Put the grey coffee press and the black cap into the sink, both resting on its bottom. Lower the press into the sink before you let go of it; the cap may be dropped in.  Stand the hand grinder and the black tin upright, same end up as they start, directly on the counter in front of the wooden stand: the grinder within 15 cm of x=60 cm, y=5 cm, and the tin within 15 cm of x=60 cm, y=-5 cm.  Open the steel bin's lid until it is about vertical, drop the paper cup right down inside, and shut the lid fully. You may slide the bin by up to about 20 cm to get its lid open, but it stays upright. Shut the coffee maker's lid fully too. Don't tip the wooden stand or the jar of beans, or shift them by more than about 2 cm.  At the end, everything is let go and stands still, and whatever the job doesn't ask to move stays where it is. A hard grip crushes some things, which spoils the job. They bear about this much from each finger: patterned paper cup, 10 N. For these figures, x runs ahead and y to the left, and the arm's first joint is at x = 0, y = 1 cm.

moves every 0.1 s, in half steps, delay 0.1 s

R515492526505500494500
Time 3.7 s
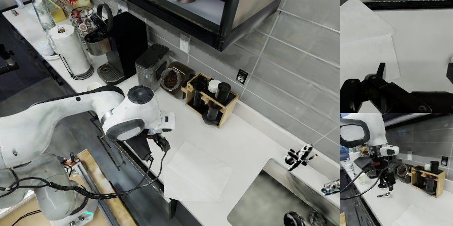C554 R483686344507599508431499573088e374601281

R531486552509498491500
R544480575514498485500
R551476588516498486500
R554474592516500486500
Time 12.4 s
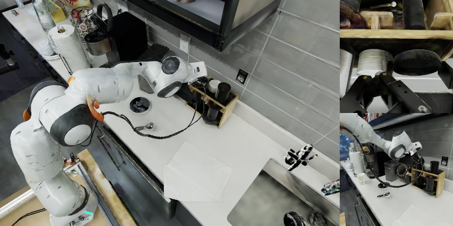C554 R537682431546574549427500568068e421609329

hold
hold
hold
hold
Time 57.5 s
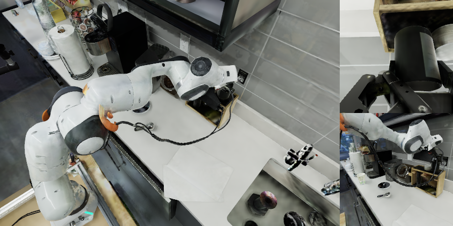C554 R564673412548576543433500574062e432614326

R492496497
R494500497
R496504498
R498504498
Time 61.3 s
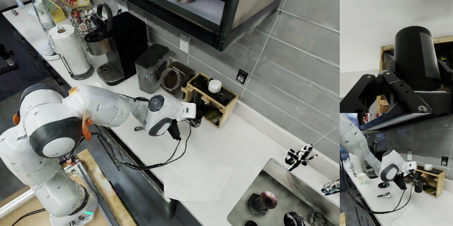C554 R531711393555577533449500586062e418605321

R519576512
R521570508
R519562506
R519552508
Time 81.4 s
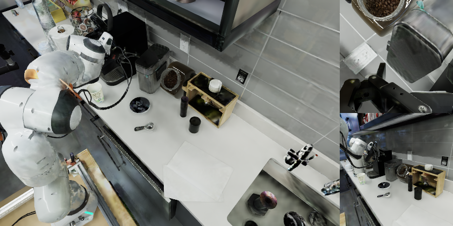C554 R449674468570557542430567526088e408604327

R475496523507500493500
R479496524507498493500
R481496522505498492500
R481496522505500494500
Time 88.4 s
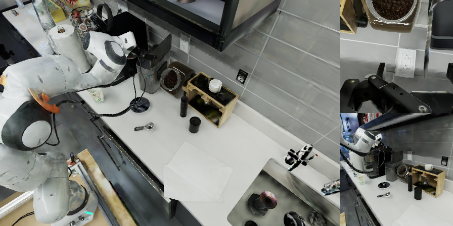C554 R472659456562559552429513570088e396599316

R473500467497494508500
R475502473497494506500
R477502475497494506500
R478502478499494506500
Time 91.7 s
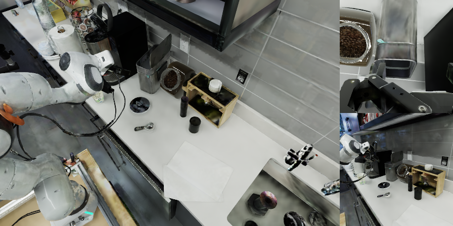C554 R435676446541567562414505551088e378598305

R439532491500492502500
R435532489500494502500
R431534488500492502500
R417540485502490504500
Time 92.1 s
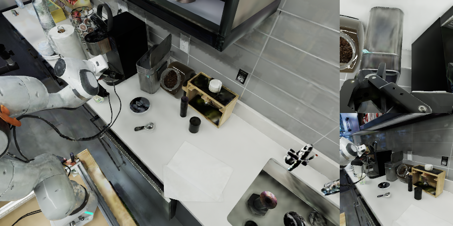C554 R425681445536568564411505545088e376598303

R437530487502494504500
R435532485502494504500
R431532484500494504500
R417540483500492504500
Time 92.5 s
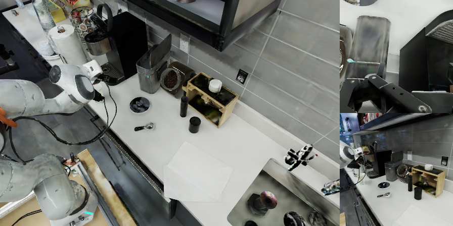C554 R415687443531569566408504539088e374599302

R435530487500496504500
R433530485502494504500
R430530482502494504500
R418538479502490504500
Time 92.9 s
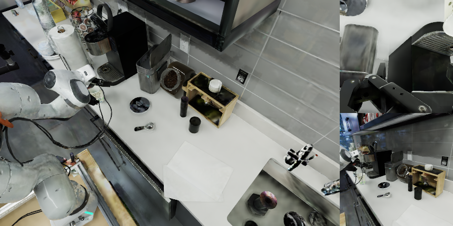C554 R405692441527569567406504534088e372599301

R437530483500494504500
R435530483500494502500
R431532482502494504500
R422536481502492504500
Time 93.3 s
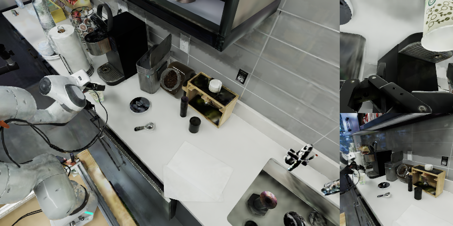C554 R395697438522570568404503528088e369600300

R439530485
R453524487500498502500
R461520492502498502500
R462518494
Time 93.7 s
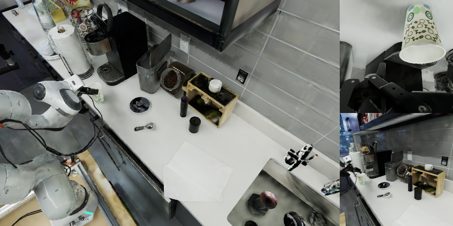C554 R385701435518571568403502523088e366601299

R466518494502498504500
R470516497
R476512499
R478510500502502502500
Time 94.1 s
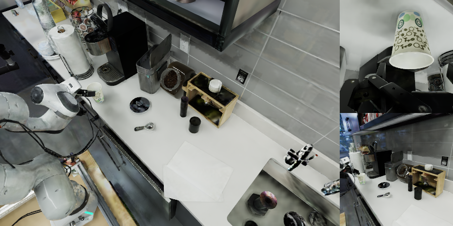C554 R380704433515571569402502520088e364602299

R478510500
R480510500502500502500
R480510500e485506506
R486506502
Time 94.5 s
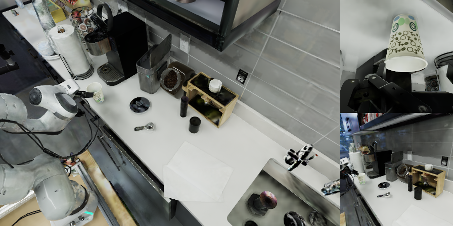C554 R378705433514571569402502518088e362602299

R489504505
R493502505
R493502505
R493502505
R493502505
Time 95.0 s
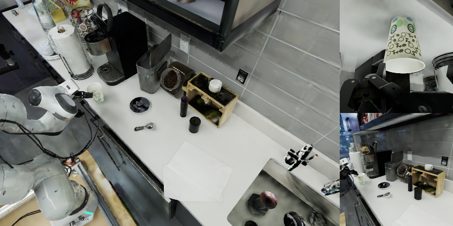C554 R377706432514571569402502518088e362602299

R495500506
R497498506
R497496506
R497496506
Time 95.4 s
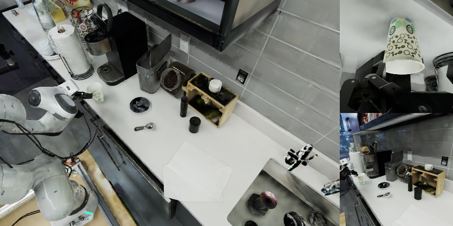C554 R376706432514571569402500520088e361603300

R497498506
hold
hold
hold
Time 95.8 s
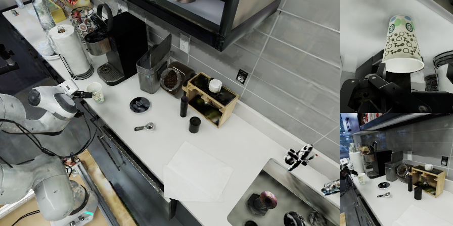C554 R376706433514570570402500520088e360603300

hold
hold
R511526513
R523548529
R523548529
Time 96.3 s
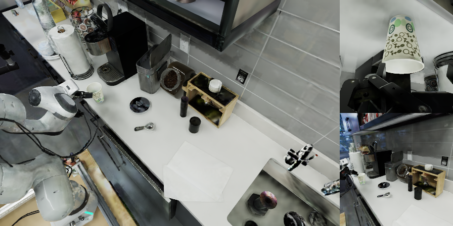C554 R376708434514571569402501519088e359604302

R526548537
R522544543
R517540546
R515534548
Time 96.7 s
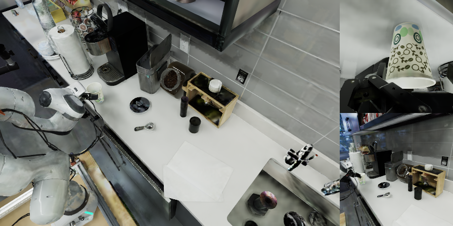C554 R380716438514572568402501519088e356606315

R513524546
R509518543
R508514541
R508514541
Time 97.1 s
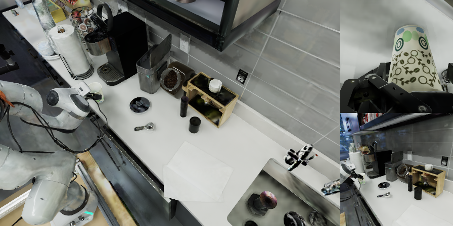C554 R382722443513572568402500519088e356609324

R506506533
R506500523e490512517
R502494516506502499494
R499492512504500498494
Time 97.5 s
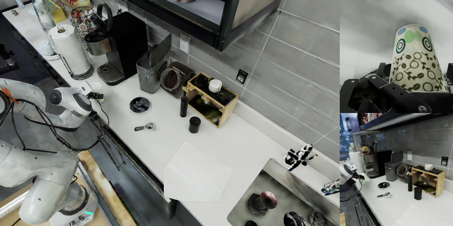C554 R383724446513572568402500520088e355612329

R501490510
R505488509
R503490506
R502494504
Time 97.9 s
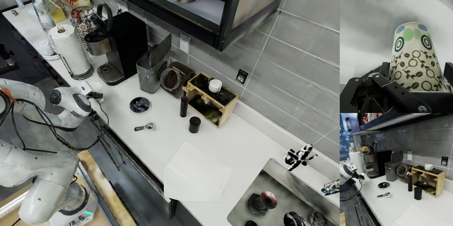C554 R383724448514571569402500520082e355612329

hold
hold
hold
hold
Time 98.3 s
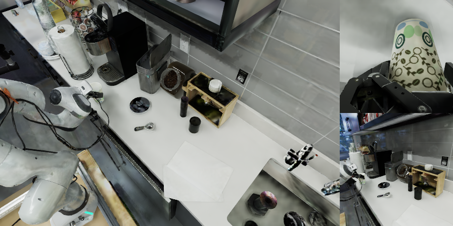C554 R383723448514571569402500519082e355612329

R500494500
R500488500
R500480500
R500476498
R498464496
R497458494
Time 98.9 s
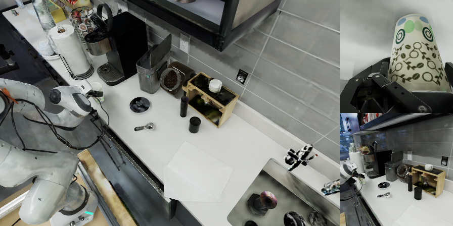C554 R383722449514570570402500519082e355612328

R497446490
R495438487
R496456485494500503500
R494482483491500505500
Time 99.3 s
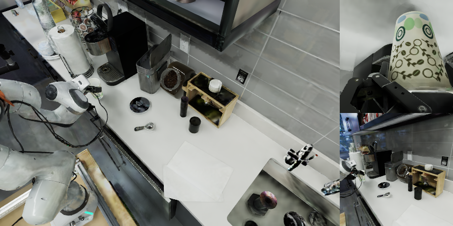C554 R383713450515568571402501520082e357608323

R496504481492498503500
R500512484492500503500
R500512484492500501500
R502512484494500501500
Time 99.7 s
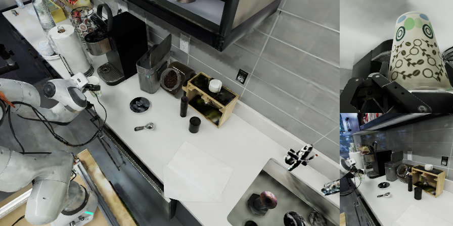C554 R383709450514569571402500520082e360606320

R500510486
R499508490
R499504494
hold
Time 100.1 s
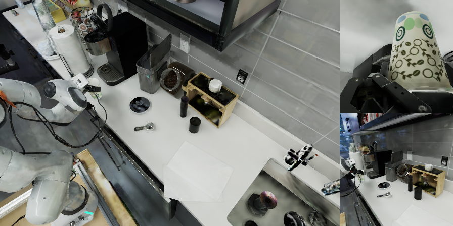C554 R383711448514570570402500519082e362605319

hold
hold
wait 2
R542474501498508500500
R585448499498516500500
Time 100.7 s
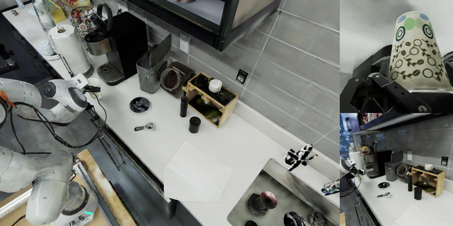C554 R383711448513571569402500519082e363605319

R615428498498522502500
R623422499498524504500
R623422499495522506500
R621424501494520503500
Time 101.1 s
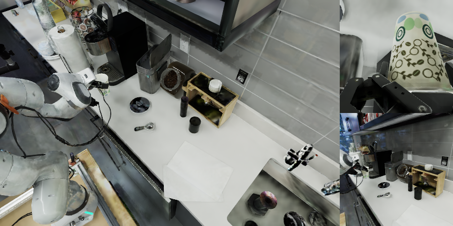C554 R399701447522571567405501531082e369601313

R618424503494520503500
R618422505496520504500
R613414516496520504500
R610406526496518504500
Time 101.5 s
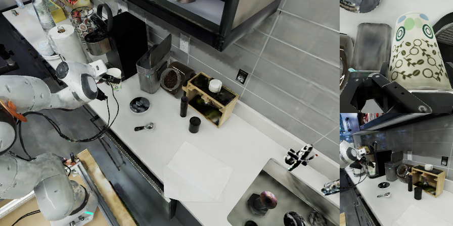C554 R419690446530573562410500543082e378598307

R591396552498514502500
R576390575498508502500
R557392601500506504500
R550394618500504504500
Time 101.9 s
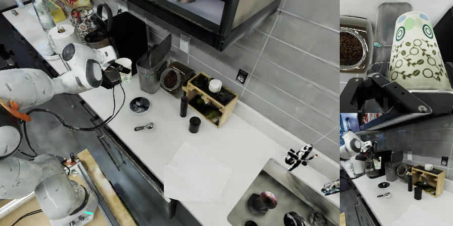C554 R437673450537573557415502553082e383598307

R554418617502512502500
R561438609504520500500
R562456597506524501500
R569470588510532499500
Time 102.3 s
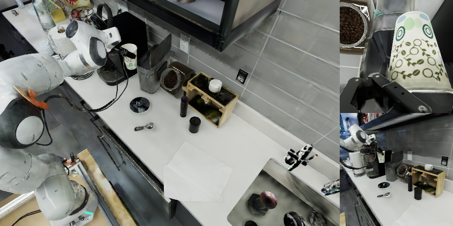C554 R443662462541573554419503558082e391599314

R574478582512540499500
R557482567510534501500
R557488565512536501500
R559492565512540499500
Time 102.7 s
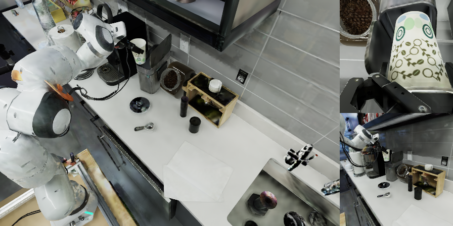C554 R456660471554570546432504573082e404603325

R542492555510532499500
R531520552510524501500
R527546545508520503500
R520546534508514501500
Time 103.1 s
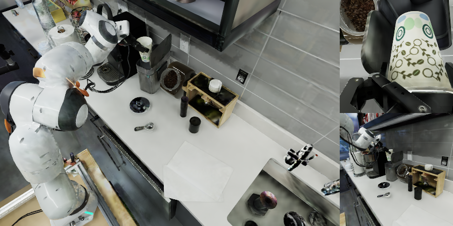C554 R464662476563568539445503583082e411608333

R511558527506508503500e514524536
R502566520506504503500
R494552517
R488550515
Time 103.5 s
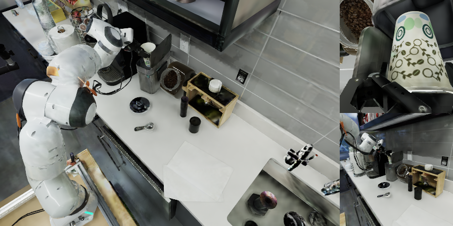C554 R467672478565568536450503586082e414611338

R489548513506498501500
R489530509
R489514509506498503500
R489500509506496503500
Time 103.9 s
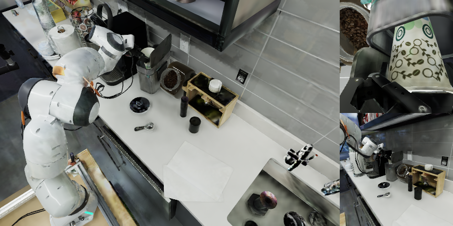C554 R467681479565567535451503587082e415613340

R489492509506496503500
R489490509506496503506
R489490507504496502506
R491492505504498500505
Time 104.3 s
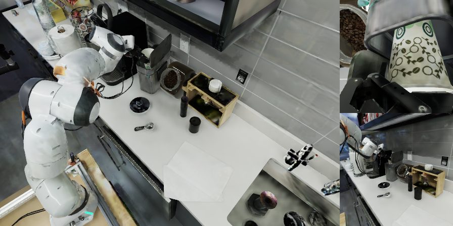C554 R466682480565567536450502587086e415613341

R494492501
R496494500
R498494498
R498496496
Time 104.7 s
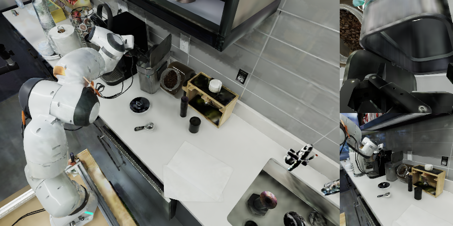C554 R465681481564567538449500586088e415613341

R500498496
R500500496
R500502496
hold
hold
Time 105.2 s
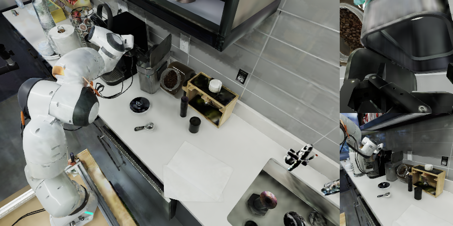C554 R465681480564567538449500586088e415613340

R474482483
R449460466
R441440433498486502500
R442428403497474506500
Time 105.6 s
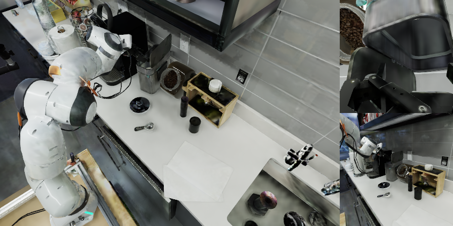C554 R462678479564566539449500586088e412611337

R463438395493470505500
R487454400492474501500
R495474419492478499500
R490490441492480499500
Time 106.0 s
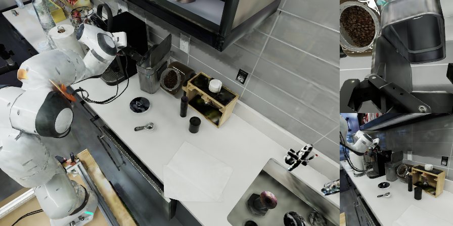C554 R457668468557568546439498579088e403602324

R490496459494482501500
R493496469494486501500
R497494475494488501500
R498492480496488502500
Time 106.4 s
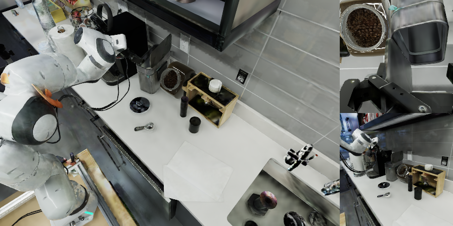C554 R456667461554568549434499575088e397600318

R498490482496486500500
R500492482496488500500
R501494488496490500500
R501496494496492500500
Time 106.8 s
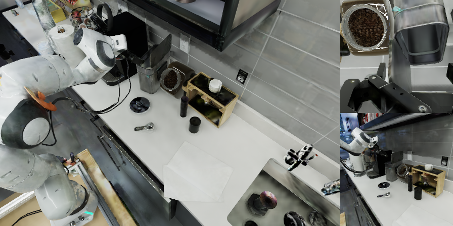C554 R456665458552569551431499572088e395599316

R498498498496494500500
R500500502496494500500
R500500504496494500500
R500500504496494502500
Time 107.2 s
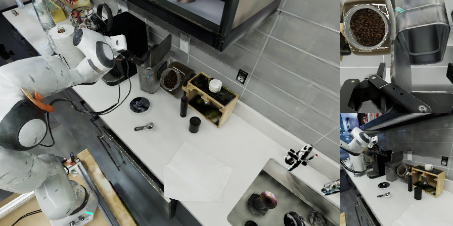C554 R456665457552569551430499572088e394599315

R500500504
R500500504
R497500506
R497500506
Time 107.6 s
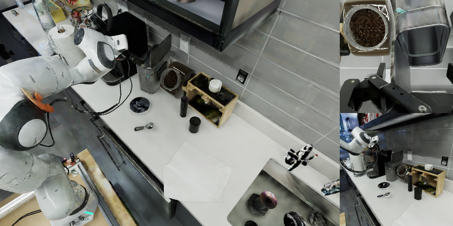C554 R456665457550570551429500570088e394599315

R498498504
R502498504
R502498502
R502498502
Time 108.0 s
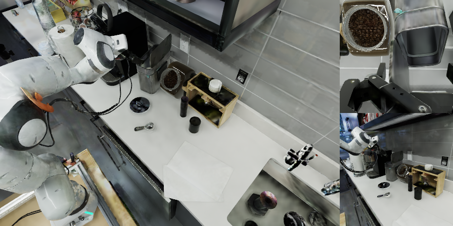C554 R456665458550570551429500570088e394599315

hold
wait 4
R515500496502492498460
R529498489502484498460
R542496482504478496460
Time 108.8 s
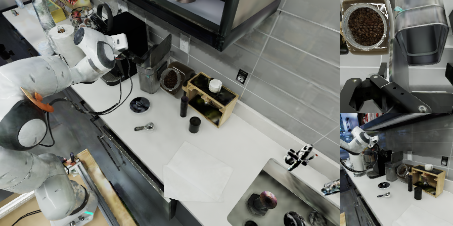C554 R456664458549570552427500569080e394599315

R549498475504474496460
R547500471504472496460
R541498470504472496460
R535498470505472494460
